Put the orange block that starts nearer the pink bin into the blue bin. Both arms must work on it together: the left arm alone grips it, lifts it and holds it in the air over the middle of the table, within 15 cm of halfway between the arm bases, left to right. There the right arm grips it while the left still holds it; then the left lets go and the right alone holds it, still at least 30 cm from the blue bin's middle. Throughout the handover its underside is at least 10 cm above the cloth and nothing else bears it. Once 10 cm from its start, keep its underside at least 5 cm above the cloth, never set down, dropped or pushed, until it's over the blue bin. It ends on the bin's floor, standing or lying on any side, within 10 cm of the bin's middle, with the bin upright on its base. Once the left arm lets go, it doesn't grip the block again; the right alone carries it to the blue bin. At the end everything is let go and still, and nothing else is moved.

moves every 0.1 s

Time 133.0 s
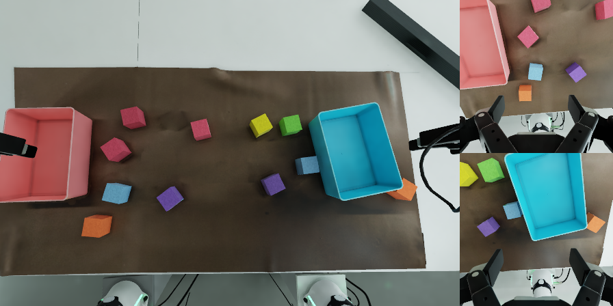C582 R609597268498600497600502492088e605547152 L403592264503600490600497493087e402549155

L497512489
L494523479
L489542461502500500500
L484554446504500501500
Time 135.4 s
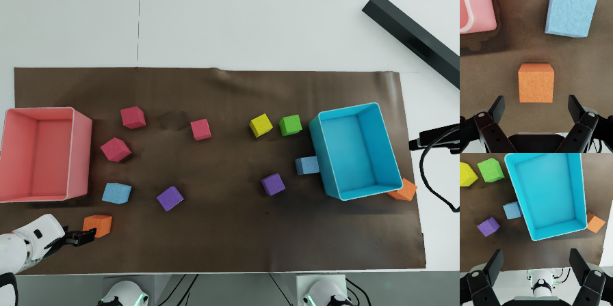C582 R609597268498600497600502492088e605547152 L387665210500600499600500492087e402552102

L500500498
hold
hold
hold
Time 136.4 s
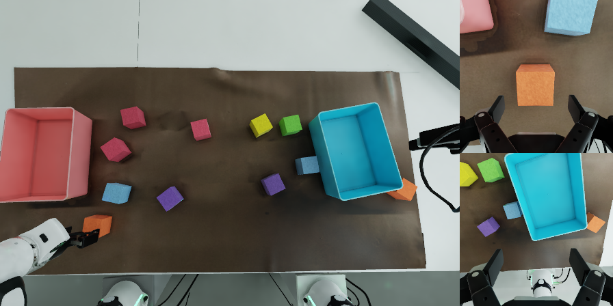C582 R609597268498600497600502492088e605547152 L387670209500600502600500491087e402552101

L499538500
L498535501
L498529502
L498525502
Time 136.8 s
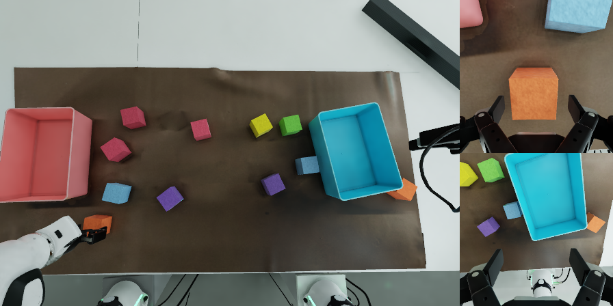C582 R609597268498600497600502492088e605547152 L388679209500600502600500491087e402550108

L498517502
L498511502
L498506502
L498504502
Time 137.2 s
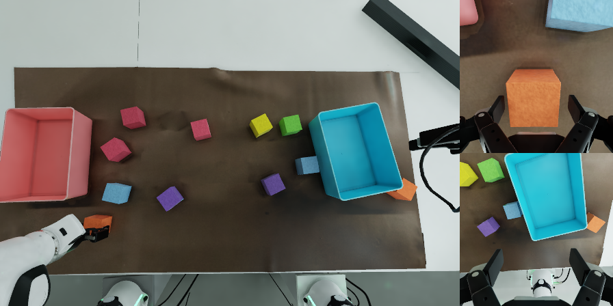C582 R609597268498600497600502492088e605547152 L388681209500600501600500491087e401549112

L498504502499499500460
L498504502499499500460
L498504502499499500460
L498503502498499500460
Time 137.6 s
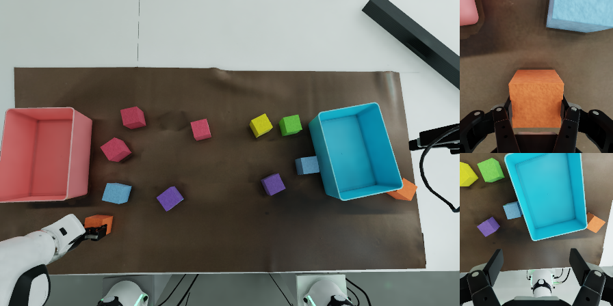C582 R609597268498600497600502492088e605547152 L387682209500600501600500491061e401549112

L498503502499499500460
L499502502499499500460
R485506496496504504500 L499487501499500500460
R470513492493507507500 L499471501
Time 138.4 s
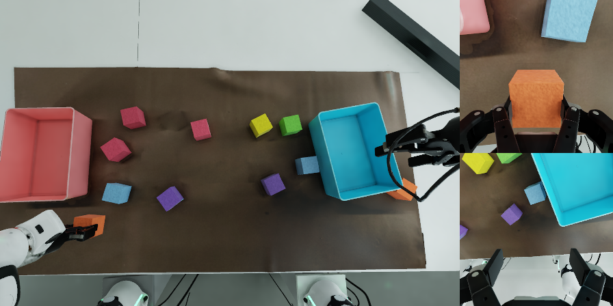C582 R592605262477595480595518473088e605548158 L390665213509600498599491494061e400551106

R452516491478521521500 L580433517502499467490
R453515492478522521500 L588443519501500465490
R453513491478522521500 L592452521500500464490
R452514489478521521500 L593457522500501464490
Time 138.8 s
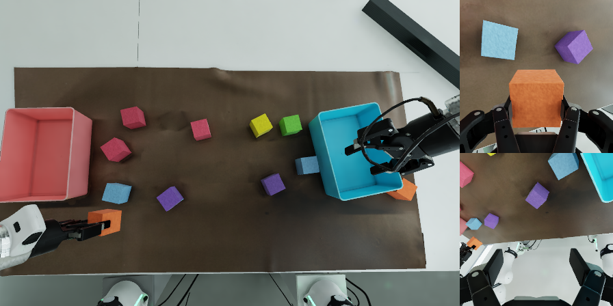C582 R576610260451581468581529449088e605550164 L414650220542591502591458497061e393552105

R451514486478521522500 L592461524499501464490
R451514485477521522500 L592464526498501464490
R451514485477522522500 L593466528499501465490
R451514486478522521500 L593468529499501465490
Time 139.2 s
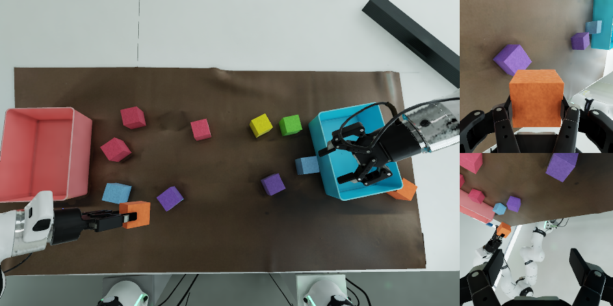C582 R560615257428559464562530427088e606551166 L440641227571570503570429499061e388549115

R450515488478523521500 L593469531500500466490
R449515488478523521500 L592470531501500466490
R447514488478523521500 L592471532501500466490
R447513487478523520500 L592471532501500465490
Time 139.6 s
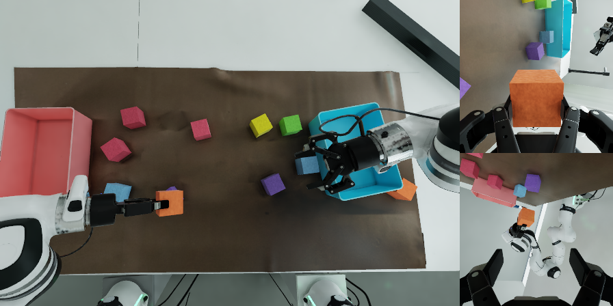C582 R545620255410532470537523410088e605551166 L466635236590542505542409501061e391547131

R447511487478523520500 L592470531501500465490
R447509486478522519500 L591470532501500466490
R445507486480520517500 L582472529502501471490
R444506487482518514500 L574473527502501476490
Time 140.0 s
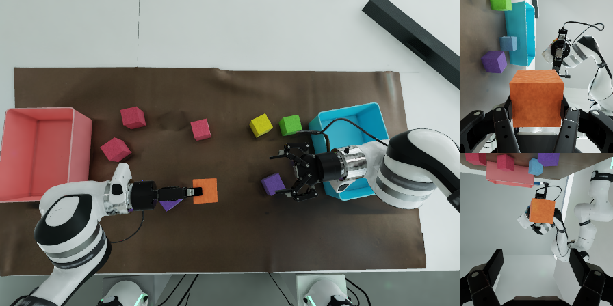C582 R527624253401506486515508401088e603551166 L490632244599514507514401503061e402548148

R453503488488512508500 L559474521503501482490
R462501490493508503500 L548472515503501487490
R479496494497505500500 L532472508503501490490
R492493498499504500500 L521471503503501491490
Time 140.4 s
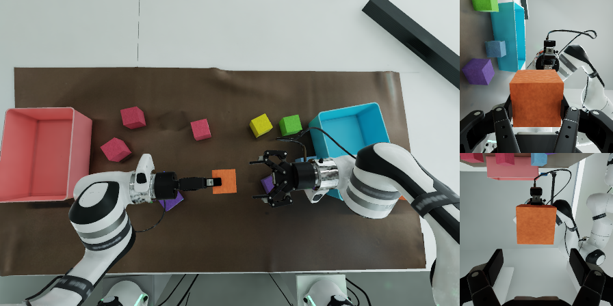C582 R515627250400500491509501400088e600551166 L500632250600507506507400502061e411550157

R500492499499503500500 L514471499503501492490
R502492499499503500500 L512472497503501492490
R502493499499503499500 L512473497502500492490
R502493499499503499500 L512473497502500492490
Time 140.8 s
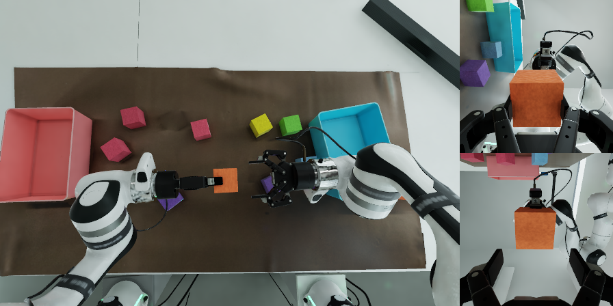C582 R515626251400500492508501400088e600551165 L502630250600504506504400502061e411550157

R502494498 L510478496502501494490
R501495498 L507485496502501497490
R501498498 L503490497
L500494498
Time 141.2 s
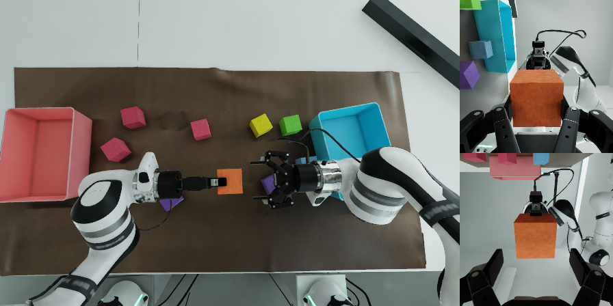C582 R516625250400501494506500400088e600550162 L504626250600500505500400500061e411550157

L498497498
R499502501 L498500498
R499501502 L498502498
R499501502 L498503498
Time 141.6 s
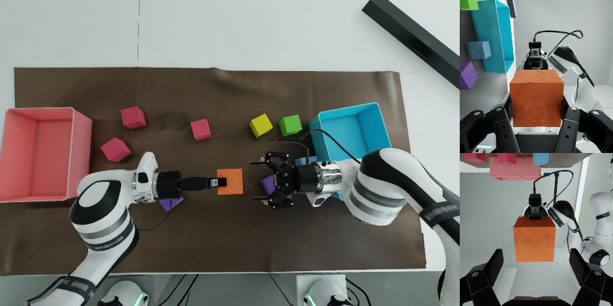C582 R516625250400501494506500400088e600550162 L504624250600500505500400499061e411550156

R499501502 L498503498
R499501502 L498502498
R499501502 L499501499
R499501502
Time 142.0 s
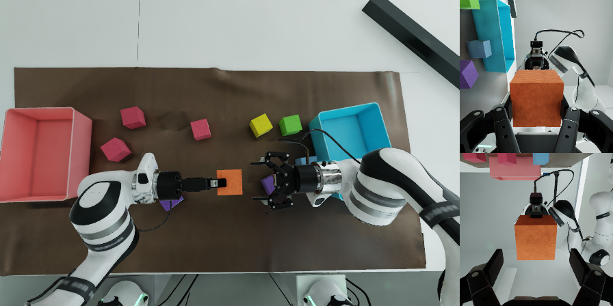C582 R516625250400501494506500400088e600550162 L504625249600500505500400500061e411550156

R499501502
R499501502
R500501502
R500501502
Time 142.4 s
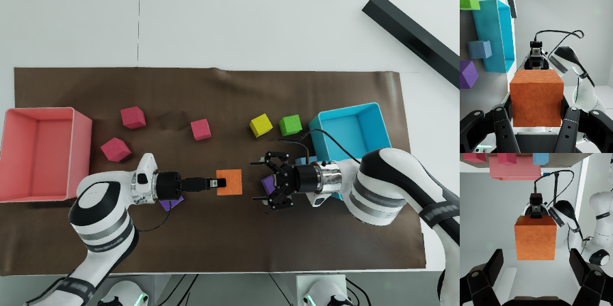C582 R516625250400501494506500400088e600550162 L504625249600500506500400500061e410550156

R500501502
R499500502
R499500502
hold
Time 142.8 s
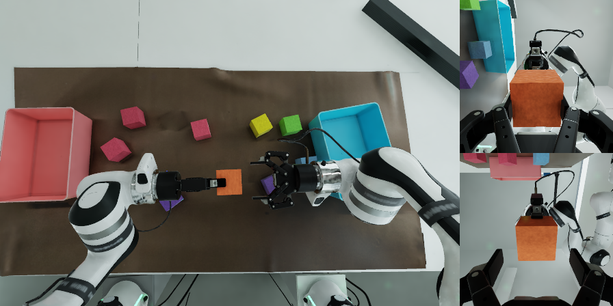C582 R516625250400501494506500400088e600550162 L504625249600500506500400500061e410550156

hold
hold
hold
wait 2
R491500498500501501500
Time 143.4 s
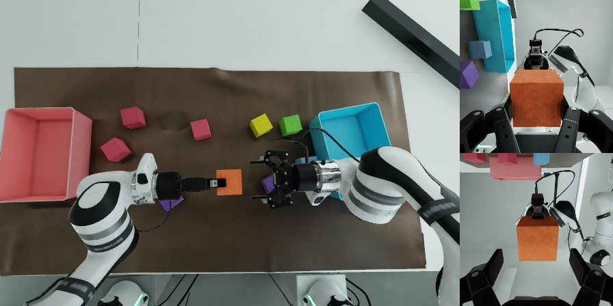C582 R515625250400500494506500400088e600550163 L504625249600500506500400500061e410550156

R482500497500502501500
R476501497
R473503496501502499500
R476503497
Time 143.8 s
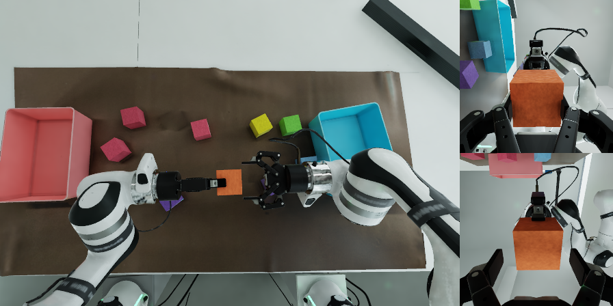C582 R509625250400499495505499400088e599550163 L504625249600500506500400500061e410550156

R479503498
R483502499
R486501500
R491502501
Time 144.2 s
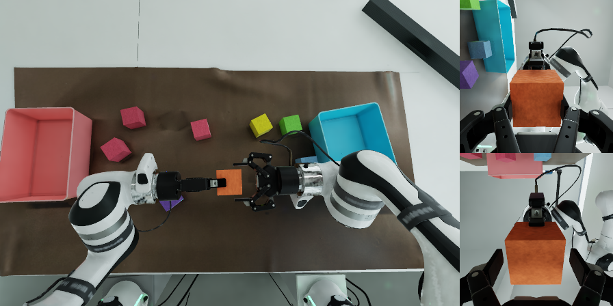C582 R504624249400500496504499400088e597550162 L504625249600500506500400500061e410550156

R495502502
R497502502
R498502502
R498502502501501500460
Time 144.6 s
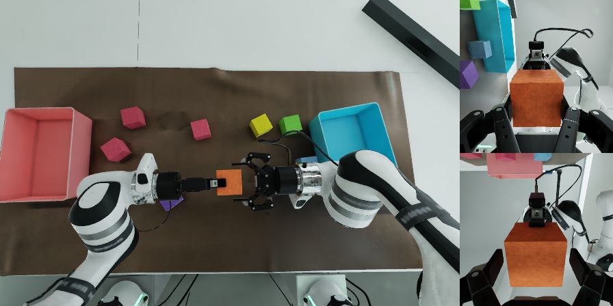C582 R503624249400500496504499400088e597550163 L504625249600500506500400500061e410550156

R498502501501501499460
R498502501501501499460
R498502500500501500460
R499501500500500500460
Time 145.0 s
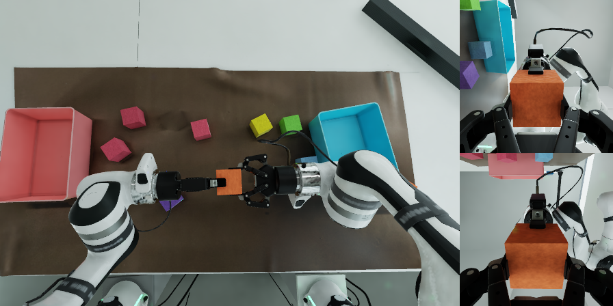C582 R503625249400500496504500400062e597550163 L504625249600500506500400500061e410550156

R499501500500500500460
R499500500500500500460
hold
L500500499500500500527
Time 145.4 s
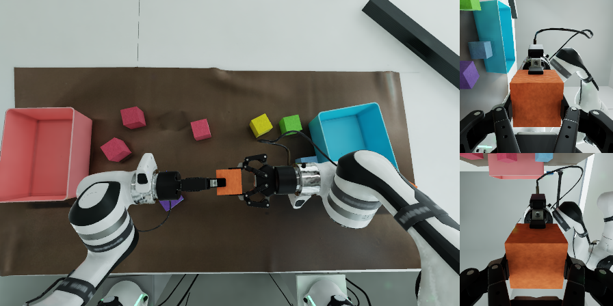C582 R503625249400500496504500400062e597550163 L504625250600500506501400500061e410550156

L500500499500500500527
L500500499500500500527
L500500499500500500519
R519500501 L485500500500500500505
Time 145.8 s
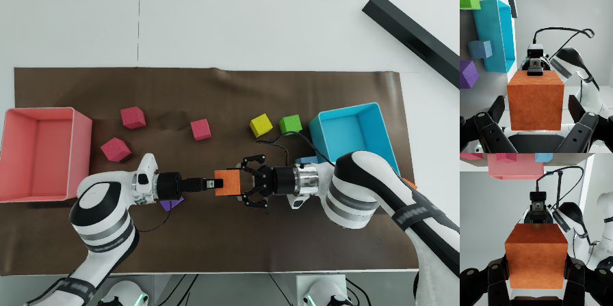C582 R502625249400500497503500400062e597550163 L504625249600500506501400500088e410550156

R537499502 L470500499
R562500507500500492490 L453500498
R580500508501498484490 L441498495
R588497508500498475490 L445496494
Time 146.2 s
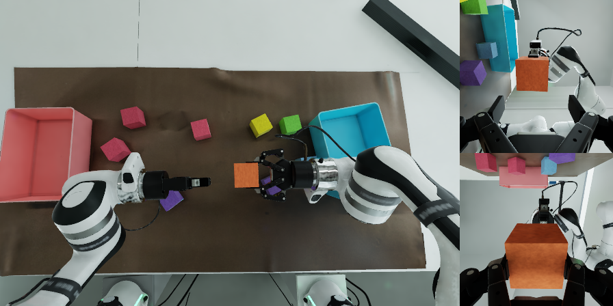C582 R518629255400510498502502400062e600550162 L493626250600502506502400499088e407549155

R588491508499498470490 L454495493
R584489508499498465490 L472496493
R581492509499499463490 L486497493
R580495510500500463490 L493498494
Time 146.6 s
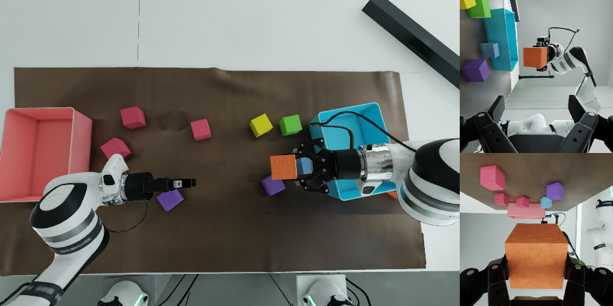C582 R543627260409542497505502400062e604547155 L485625249600501507501400499088e404549153

R581499512499500463490 L495498495
R583502512499501463490 L495498496
R585503514499501462490 L495498496
R586503514499502462490 L495498497
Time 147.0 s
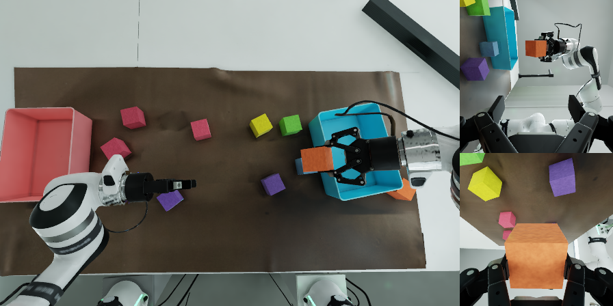C582 R567628265432573497507503400062e605546152 L485625248600501506501400499088e404549153

R587502514499502462490 L495499498
R587504515499502463490 L496499499
R588506516499502463490 L498499500
R589513518499503463490
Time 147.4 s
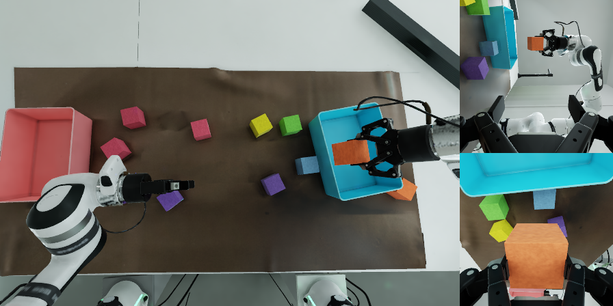C582 R591628270464593499508503400062e606547153 L484625248600500506500400499088e403549153

R589518519499503462490
R583537518499503468490
R577553516499503474490
R559570510499503483490
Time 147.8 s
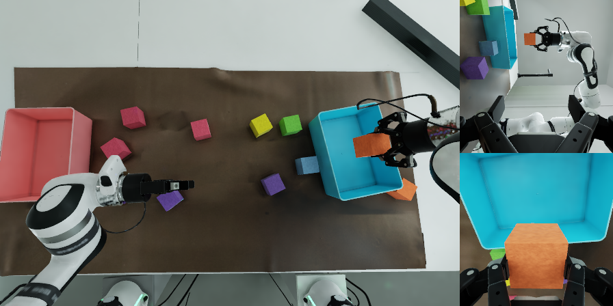C582 R612639278493600501509502400062e606549159 L484625248600500506500400500088e403549152

R543581502498504490490
R528580495498503494490
R520574491498502495490
R516562489498502495490
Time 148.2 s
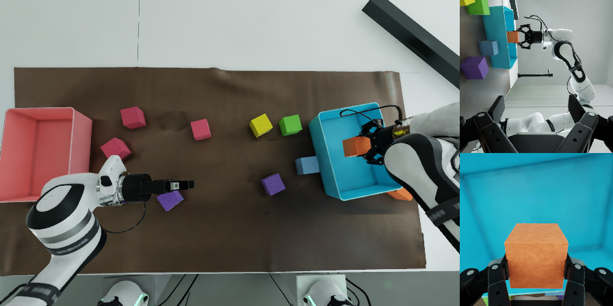C582 R617663280497600501507501400062e607553169 L484625248600500506500400500088e403549152

R514553489499501496490
R513543489499501496490
R512536489499501497490
R511526490499501497490
